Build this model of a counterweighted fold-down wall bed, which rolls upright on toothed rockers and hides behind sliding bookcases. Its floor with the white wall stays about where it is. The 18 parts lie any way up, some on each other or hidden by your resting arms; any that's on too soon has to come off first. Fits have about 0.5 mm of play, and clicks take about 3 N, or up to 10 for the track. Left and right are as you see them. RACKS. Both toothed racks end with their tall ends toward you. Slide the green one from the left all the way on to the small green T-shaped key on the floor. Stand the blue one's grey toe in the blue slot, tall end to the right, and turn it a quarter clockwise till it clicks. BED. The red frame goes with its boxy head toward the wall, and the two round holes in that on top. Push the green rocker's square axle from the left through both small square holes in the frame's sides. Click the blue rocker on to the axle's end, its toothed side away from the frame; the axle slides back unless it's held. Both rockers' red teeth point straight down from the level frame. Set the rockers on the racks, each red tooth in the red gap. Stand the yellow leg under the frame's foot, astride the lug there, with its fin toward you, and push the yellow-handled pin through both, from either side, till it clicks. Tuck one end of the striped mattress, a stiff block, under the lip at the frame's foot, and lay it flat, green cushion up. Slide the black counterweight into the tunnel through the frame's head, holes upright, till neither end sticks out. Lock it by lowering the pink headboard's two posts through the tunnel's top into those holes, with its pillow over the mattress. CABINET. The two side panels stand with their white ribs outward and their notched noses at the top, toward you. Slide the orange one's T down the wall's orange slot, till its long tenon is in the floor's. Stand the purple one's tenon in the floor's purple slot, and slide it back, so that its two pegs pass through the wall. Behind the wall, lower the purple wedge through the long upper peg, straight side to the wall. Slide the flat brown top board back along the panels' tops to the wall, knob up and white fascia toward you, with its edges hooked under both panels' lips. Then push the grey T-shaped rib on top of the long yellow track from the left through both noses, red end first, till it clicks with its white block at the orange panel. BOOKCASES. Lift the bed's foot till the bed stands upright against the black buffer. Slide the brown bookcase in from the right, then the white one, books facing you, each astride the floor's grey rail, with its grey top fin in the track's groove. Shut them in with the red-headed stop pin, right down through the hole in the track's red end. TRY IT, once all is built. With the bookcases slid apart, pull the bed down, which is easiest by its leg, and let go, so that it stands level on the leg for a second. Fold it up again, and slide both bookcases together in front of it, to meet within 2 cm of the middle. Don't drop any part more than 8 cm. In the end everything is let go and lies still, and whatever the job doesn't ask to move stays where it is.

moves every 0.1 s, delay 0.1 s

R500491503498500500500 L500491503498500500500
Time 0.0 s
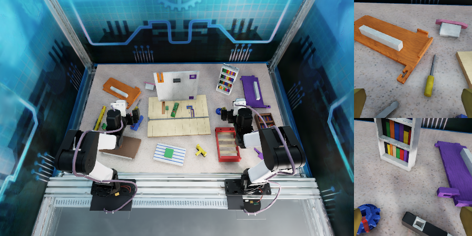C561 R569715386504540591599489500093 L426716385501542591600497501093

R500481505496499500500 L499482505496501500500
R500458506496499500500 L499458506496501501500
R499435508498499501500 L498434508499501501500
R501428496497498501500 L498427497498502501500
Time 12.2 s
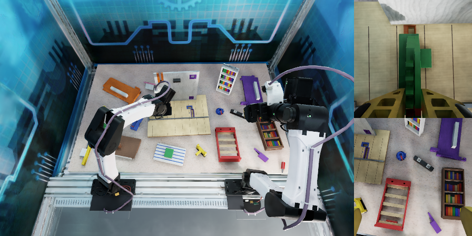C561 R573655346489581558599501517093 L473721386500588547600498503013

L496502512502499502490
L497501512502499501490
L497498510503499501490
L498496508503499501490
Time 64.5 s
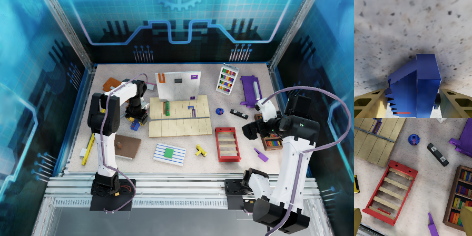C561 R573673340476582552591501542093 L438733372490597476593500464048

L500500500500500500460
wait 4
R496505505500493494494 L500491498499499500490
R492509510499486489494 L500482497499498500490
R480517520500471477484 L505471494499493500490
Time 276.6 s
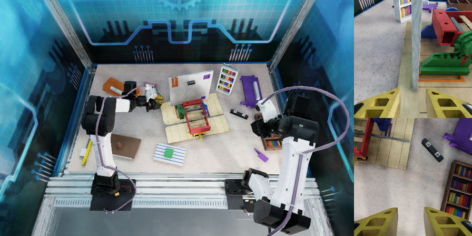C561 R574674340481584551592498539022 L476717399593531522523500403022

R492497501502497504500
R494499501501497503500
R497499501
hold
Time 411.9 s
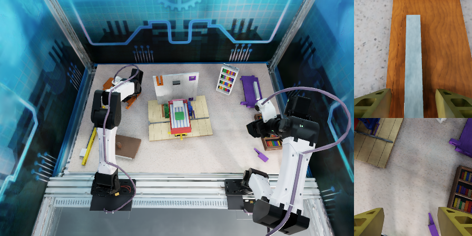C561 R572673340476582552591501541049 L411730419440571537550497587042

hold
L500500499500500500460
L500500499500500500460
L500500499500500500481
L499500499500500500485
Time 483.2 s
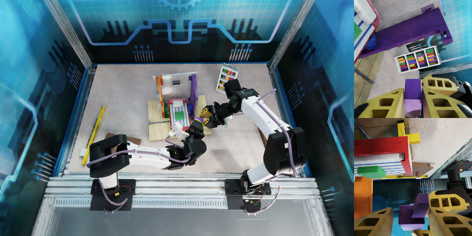C561 R521692353422562493505495400031 L514689353519515597537407507015

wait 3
R505496499500499500500
R510492499500498500500
R515487499
R519482500
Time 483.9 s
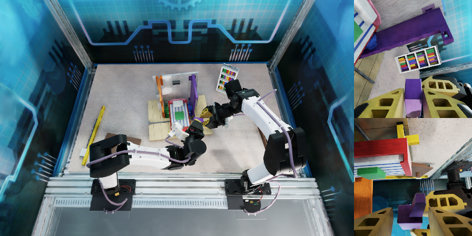C561 R522692353422562493505495400031 L514689353519515597537407508016

R521479500
R521479498498497501500
R527478498500496501507
R532476500501496501507
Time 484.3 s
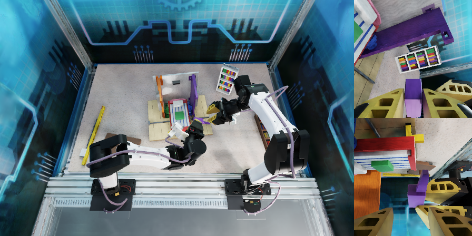C561 R529685355422562497503500400032 L514689353519515597537407508016

R546478506515494500540
R557479511528492500540
R562479517541488496538 L500488495500500502490
R561474523550484492518 L499476489500500503490
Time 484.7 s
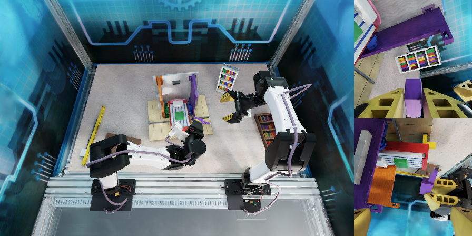C561 R546679360423563510502519402079 L514690353519516597538408508016

R533465543558475490508 L507452506500498511490
R509460561560469490500 L518430522501497518490
R486460572559466490500 L521431542502496523490
R478463577558467491500 L514452553501495530490
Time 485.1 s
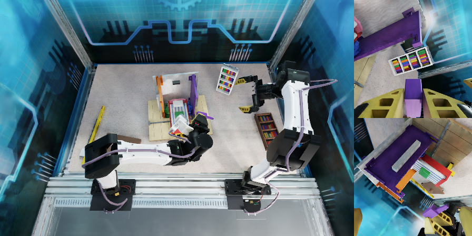C561 R558668374426560530522565427092 L518673355516515597543410507016

R474465570556470492500 L509483556498496536490
R474463565554473493500 L512501555495498540490
R479471549542480495500 L509500558493500541490
R484479536531485496500 L504490563493501539490
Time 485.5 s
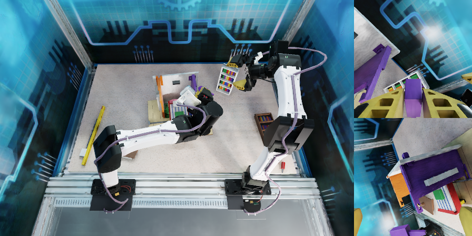C561 R551658393421549536543587475092 L518658374503516599564424510016

R491489522520491498500 L496486564493501537490
R495494516513494499500 L490489562492502537490
R497497512509495499500 L486496557490502537490
R497499511507496500500 L484501554489503536490
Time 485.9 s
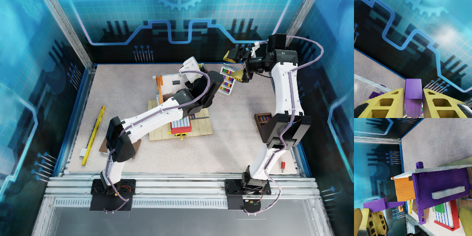C561 R548654398419545538546589492092 L513646395492518598583447516016

R497499510507496500500 L489516549487505539490
R497500510506496500500 L494530547486508542490
R497500509505497500500 L507541534486509536490
R498499506504498500500 L516547523487510529490
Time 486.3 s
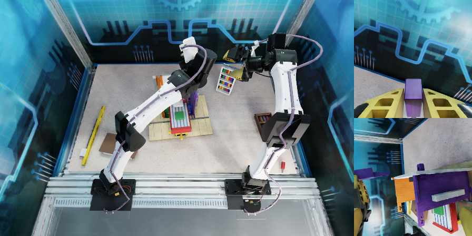C561 R548654400418544538546589496092 L506643410485521596596479520016

R499498502 L518537512491508518490
R500497500 L515524506495506509490
L512512504498505503490
L512510504499504500490
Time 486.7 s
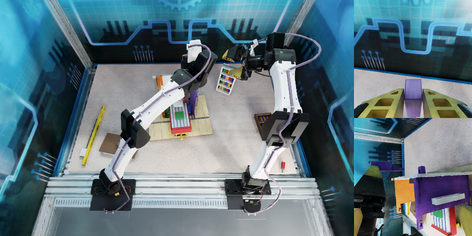C561 R548654401418543537546589499092 L507651414484526595599500517016

L512510504499503499490
L511510504499503498490
L510509504499502498490
L509508504
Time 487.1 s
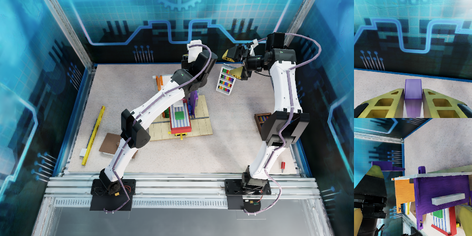C561 R548654401418543537546589499092 L507652414485527595599502515016

L507504502
L503501500
L501497499
L500496499
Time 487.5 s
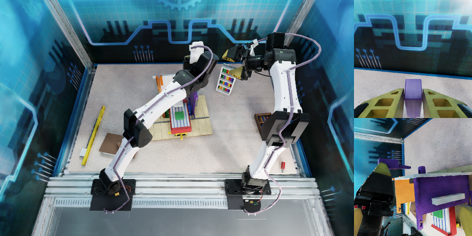C561 R548654401418543537546589499092 L509655415486528595599502514016

L500497499
hold
L500502499
L500502499
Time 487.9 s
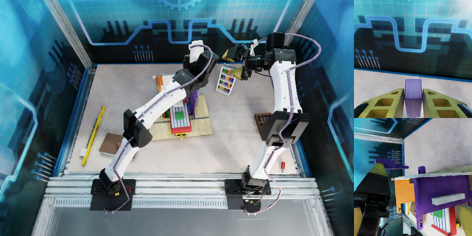C561 R548654401418543537546589499092 L509653415487527595599499514016

L499502499
hold
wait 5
L500504498501500500490
L502507495502501499490
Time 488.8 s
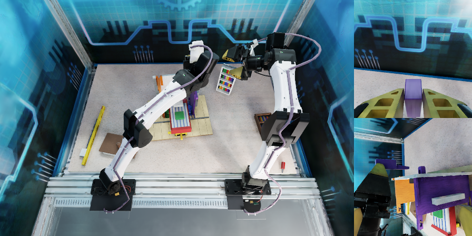C561 R548654401418543537546589499092 L510654415487528595599500514016

L502505493502501498490
L500484491506501494490
L501487491504502495490
L501489491503502496490
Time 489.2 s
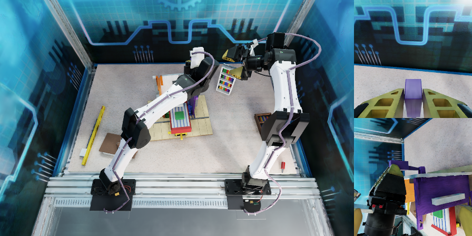C561 R548654401418543537546589499092 L510661414486528595599502514016

L502492491502502497490
L501495491501502499490
L502497491
L502496491
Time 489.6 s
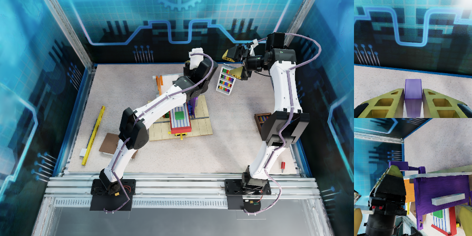C561 R548654401418543537546589499092 L510661414486527595599500515016

L502496492
L502497492
L502497492499503501490
L502496492499503501490
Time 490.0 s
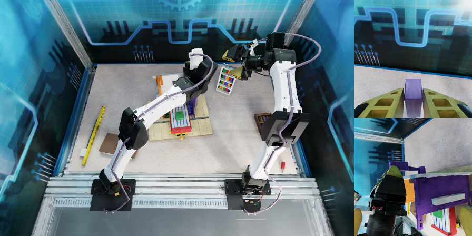C561 R548654401418543537546589499092 L509661414486526596599499515016

L502497493498502501490
L501497496
L499494499
L498492501
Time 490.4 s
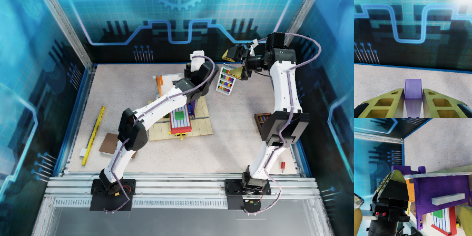C561 R548654401418543537546589499092 L511663411487528595599502513016

L498492501
L498492501
L498492501
L498492500
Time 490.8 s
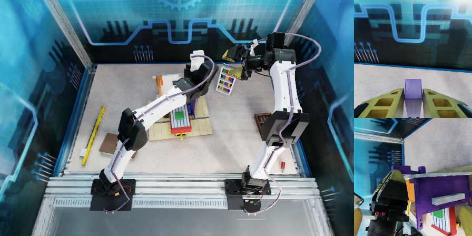C561 R548654401418543537546589499092 L511662412488529595599502512016

L499494500
L499494500
L499494500
L499495500
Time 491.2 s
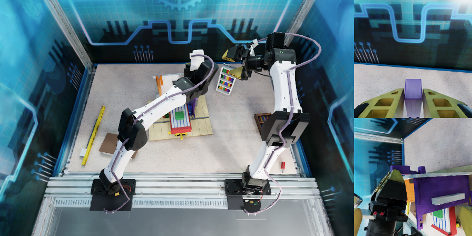C561 R548654401418543537546589499092 L510662412488529595599501512016

L499496500
L499498501
L499498501
L499500501
L499501502502499499490
L499504502
L498506502
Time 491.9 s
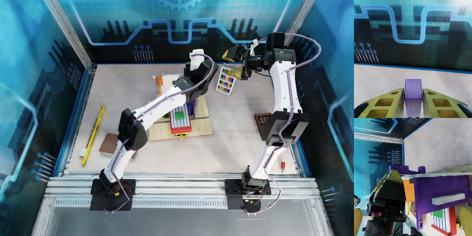C561 R548654401418543538546589499092 L510661412488528595599501512016

L498507502
L498504502
L499501502
L498500501
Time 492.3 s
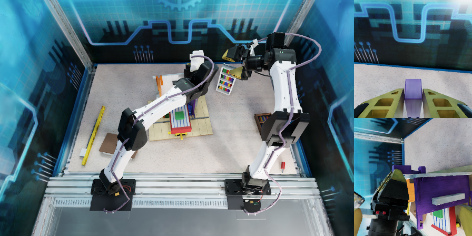C561 R548654401418543538546589499092 L510663412488528595599501512016

L498500501
hold
L499499501
L499498501
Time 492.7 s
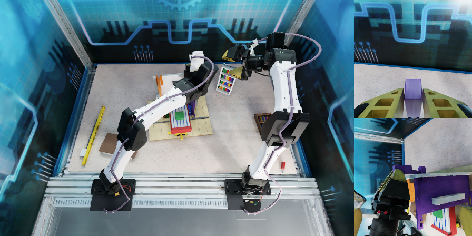C561 R548654401418543538546589499092 L510663412488528595599500513016

L499498501
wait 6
L501503500
L502505499
L502508499
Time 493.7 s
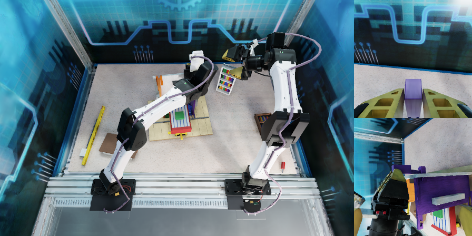C561 R548654401418543538546589499092 L510663412488527596599500513016

L501510499
L501511499
L501511499
L501509499
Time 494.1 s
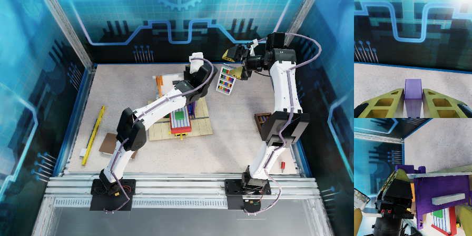C561 R548654401418543538546589499092 L510665412488527595599500513016

L501506498
L501503499
L501501499
L501501499
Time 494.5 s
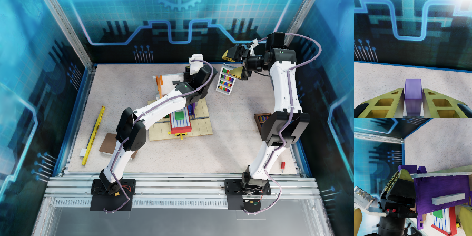C561 R548654401418543538546589499092 L510667412488527596599500513016

L501501498
L501502498
L501502498
L501502499
L501502499
L501502499
L501502499
L501502499
L501502499
L501502499
L500502499499501501514
L500502500499501501510
L500501500499501501508
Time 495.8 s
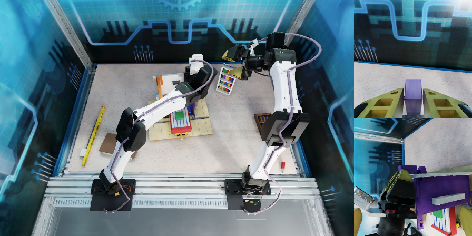C561 R548654401418543538546589499092 L510667412488527596599500513021

hold
hold
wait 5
L500498494500499499500
L499495488501498499500
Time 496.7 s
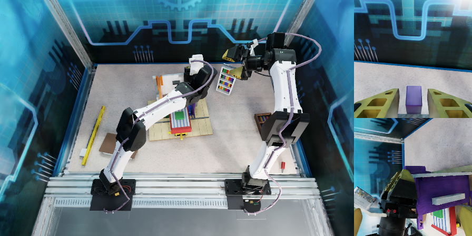C561 R548654401418543538546589499092 L510667411488527595599500513025

L500492476
L501492466500498500500
L492492469498499503500
L483493476496499507500
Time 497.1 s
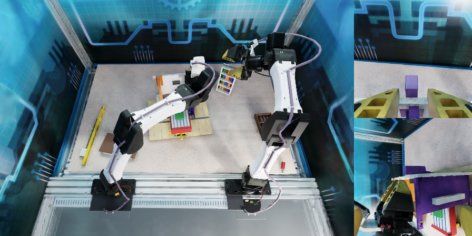C561 R548654401418543538546589499092 L512664404491527596599499510025

L452495499493498512511
L430496517491497515511
L412499525488498518516
L406500525486500519510
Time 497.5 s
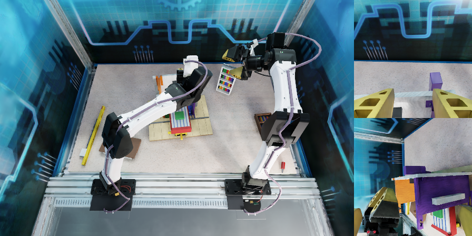C561 R548654401418543538546589499092 L499658402487531594599508511038

L414505514484503519507
L423508506483506518500
L426517498481508519500
L423525494478509520500
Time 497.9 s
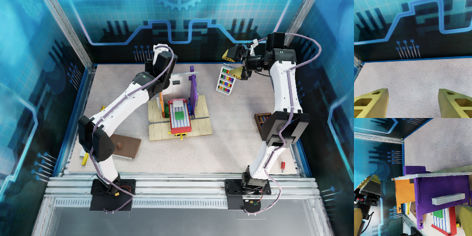C561 R548654401418543538546589499092 L467654407479539590596524512047

L427542492473512521500
L433555491470514522500
L442566486467517520500
L447570481465518518500
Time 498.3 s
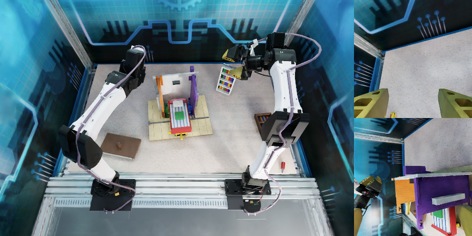C561 R548654401418543538546589499092 L440662404475555580590544499047

L449568472465520513500
L448564465465521510500
L450562454465523505500
L454561447466524501500
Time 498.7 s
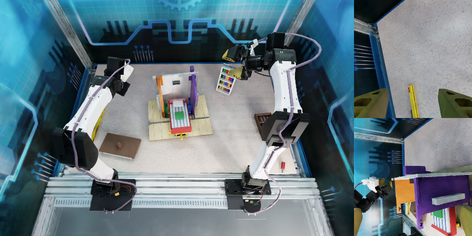C561 R548654401418543538546589499092 L420681396475575561581551470047

L464559440468525495500
L472556436469525490500
L482552429473527484500
L489549422475527478500
